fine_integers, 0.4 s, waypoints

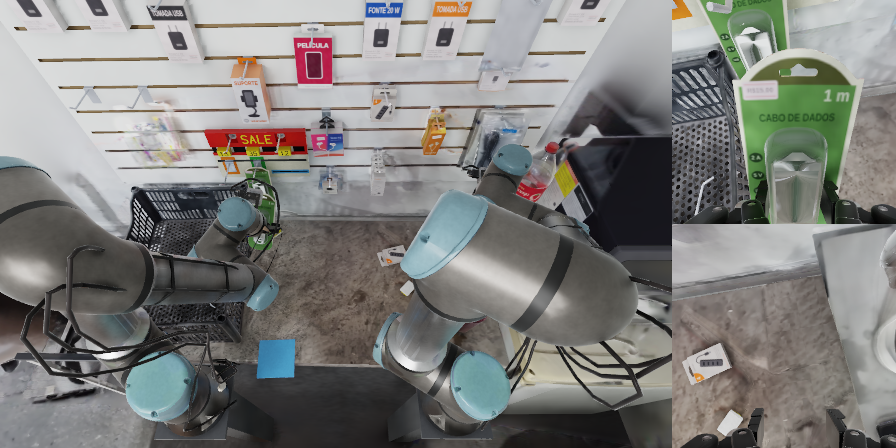R 439 -410 291, 9 -1 -100, -18 -98 0, 52. L 467 200 243, 44 3 -90, -13 -99 -10, 43. Camera -128 -32 1162, 55 0 -83, 0 -100 0
43906,-41047,29087,31198,-2778,1384,5188,46685,19989,24257,-29844,2243,-6943,4339

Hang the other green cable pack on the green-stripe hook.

43890,-41042,29088,31199,-2785,1386,5180,46533,20523,24572,-29946,1777,-7194,283
